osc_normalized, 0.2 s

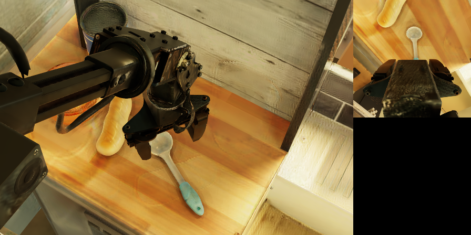R 260 15 100, -1 0 -100, 86 -51 -1, 56. Camera 30 -159 645, 41 29 -87, 57 -82 0

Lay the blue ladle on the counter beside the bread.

done
